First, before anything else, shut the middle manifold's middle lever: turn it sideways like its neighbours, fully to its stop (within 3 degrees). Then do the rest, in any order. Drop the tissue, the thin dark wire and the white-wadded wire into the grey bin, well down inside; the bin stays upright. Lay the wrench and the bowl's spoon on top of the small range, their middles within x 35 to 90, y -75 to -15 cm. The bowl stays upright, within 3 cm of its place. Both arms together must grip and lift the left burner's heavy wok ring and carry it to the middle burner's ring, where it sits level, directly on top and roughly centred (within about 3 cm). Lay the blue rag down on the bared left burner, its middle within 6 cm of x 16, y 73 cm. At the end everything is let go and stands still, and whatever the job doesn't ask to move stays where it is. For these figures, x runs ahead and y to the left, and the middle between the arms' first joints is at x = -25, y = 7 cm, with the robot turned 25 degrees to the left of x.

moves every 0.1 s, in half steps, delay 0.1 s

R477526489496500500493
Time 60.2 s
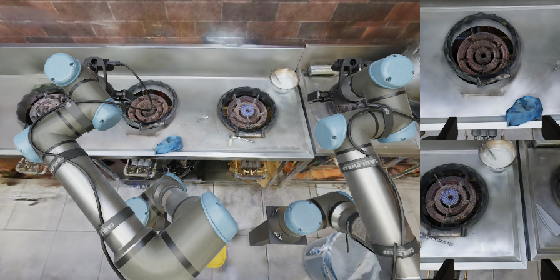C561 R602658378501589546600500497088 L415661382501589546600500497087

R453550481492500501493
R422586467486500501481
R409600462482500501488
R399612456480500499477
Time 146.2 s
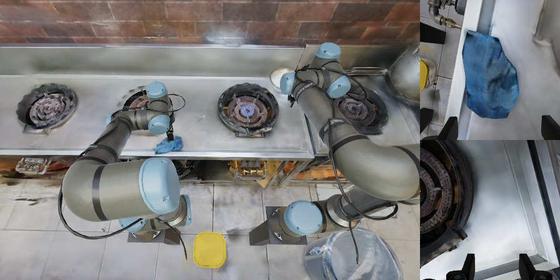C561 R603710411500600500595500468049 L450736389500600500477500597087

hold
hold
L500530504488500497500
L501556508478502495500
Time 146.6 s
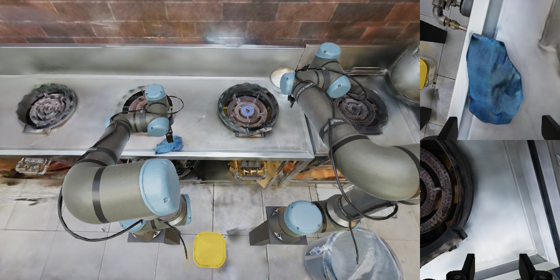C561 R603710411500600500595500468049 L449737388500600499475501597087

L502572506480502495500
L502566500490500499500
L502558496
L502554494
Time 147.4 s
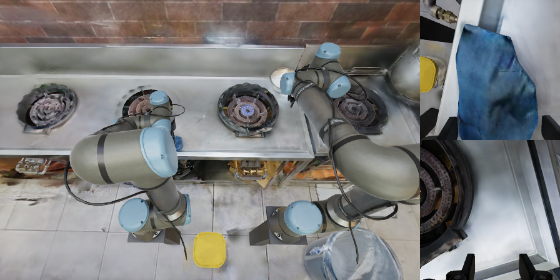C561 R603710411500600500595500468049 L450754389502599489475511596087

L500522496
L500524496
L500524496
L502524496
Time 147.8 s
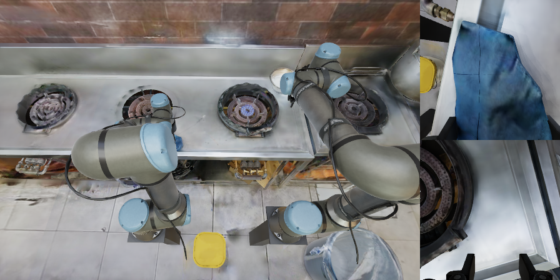C561 R603710411500600500595500468049 L450758388502599489475511596087

L502516496500500500460
L500508496500500500460
L500502496500500500460
L500502498500500500460
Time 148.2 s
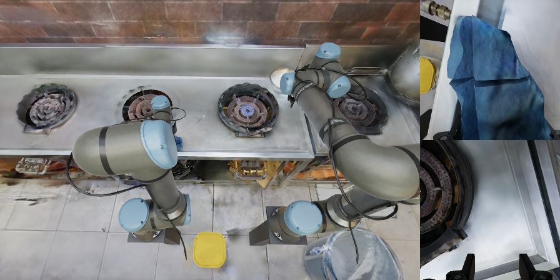C561 R603710411500600500595500468049 L450760388502599490475511596070

L500502498500500500460
L500502498500500500460
L500502498500500500460
hold
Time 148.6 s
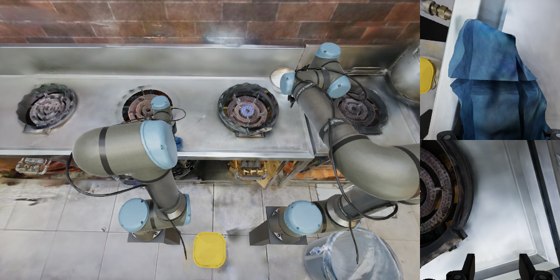C561 R603710411500600500595500468049 L450760388502599490475510596068

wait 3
L500482500
L500464500
L500438500
L500430502
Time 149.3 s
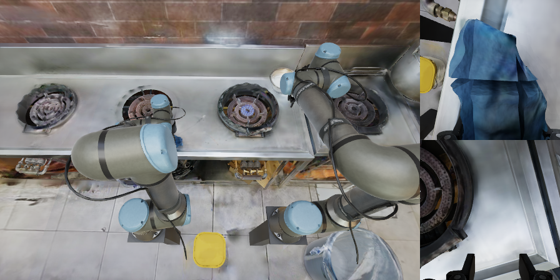C561 R603710411500600500595500468049 L450757388502599489475511596068

L500424502
L500428504
L500454502
L500480502
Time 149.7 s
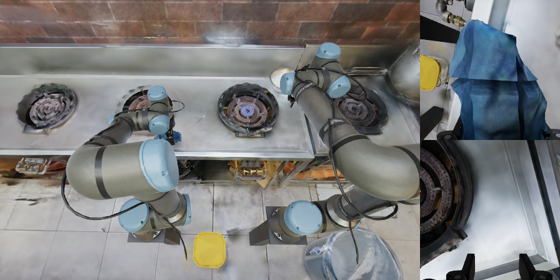C561 R603710411500600500595500468049 L450744388502599490475511596068

hold
hold
L482498531
L464498560
L438498604
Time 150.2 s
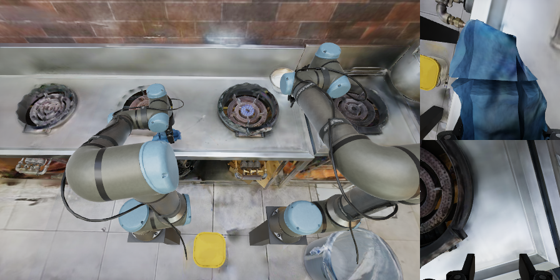C561 R603710411500600500595500468049 L448743391502599490475510596068

L427498619
L418496633
L418496631
L418498633
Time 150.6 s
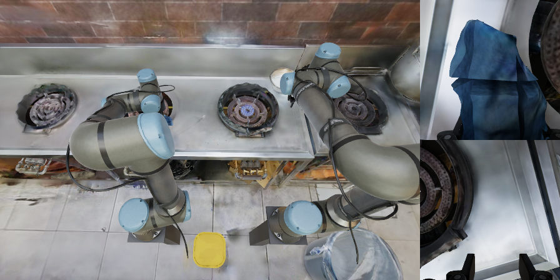C561 R603710411500600500595500468049 L435742412502599490475510596068

L418498633
L418500633
L418500633
L429530615
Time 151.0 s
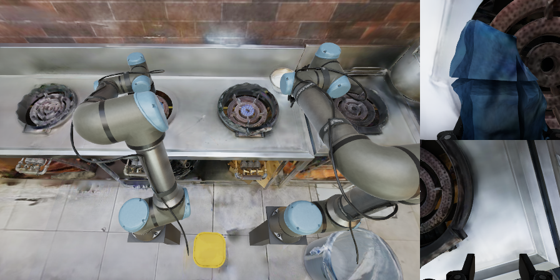C561 R603710411500600500595500468049 L421742437502599490475510596068

L440558596
L467574550
L485568523
L500550500
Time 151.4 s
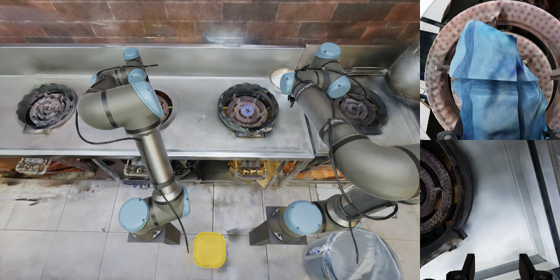C561 R603710411500600500595500468049 L411751452502599490475510596068

L500538500
L500528500
L500528498
L500520498
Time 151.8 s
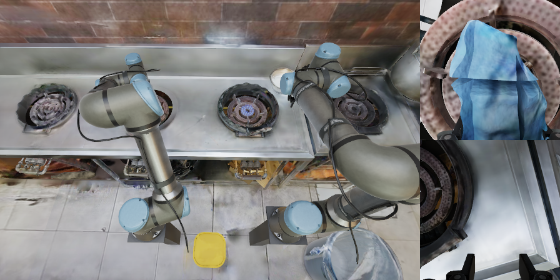C561 R603710411500600500595500468049 L411758452502599490475510596068

L500508500
hold
hold
L500502500498500500520
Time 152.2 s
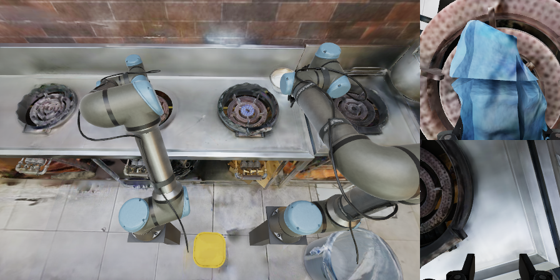C561 R603710411500600500595500468049 L411759452502599490475510596068

L500502500498500500520
L500500500500500500520
L500500500500500500514
hold
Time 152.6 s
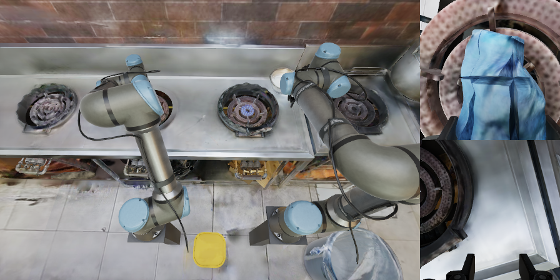C561 R603710411500600500595500468049 L411760452502599489475511596086

hold
L500480498
L500460498
L500438500
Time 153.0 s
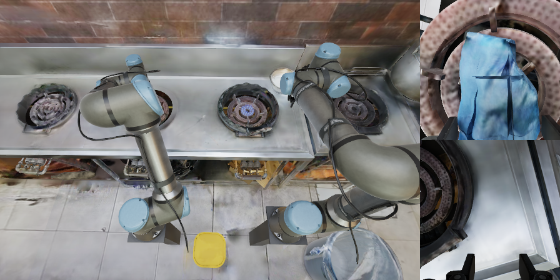C561 R603710411500600500595500468049 L411758451502599489475511596087

L500432502
L500408502
L500388500
L500372500
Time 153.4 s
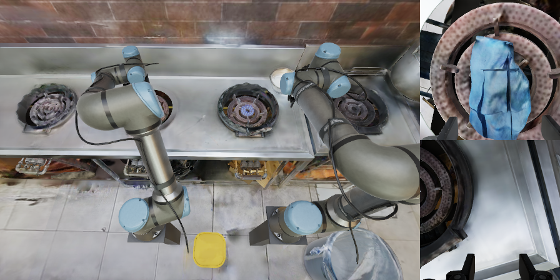C561 R603710411500600500595500468049 L411745451502599489475511596087

L500372500
L500394502
L500418502
L500458500
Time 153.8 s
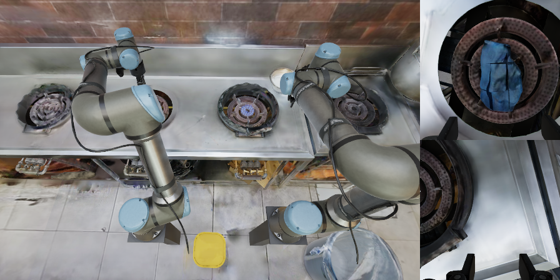C561 R603710411500600500595500468049 L411723452502599489475511596087

L500480500
hold
hold
hold
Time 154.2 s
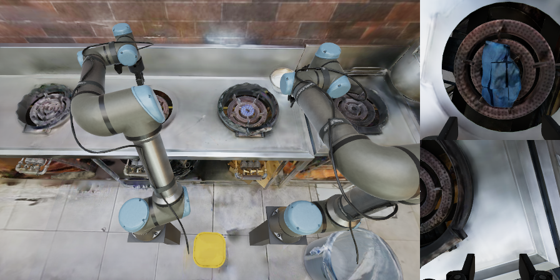C561 R603710411500600500595500468049 L411720452502599489475511596087

hold
hold
hold
hold
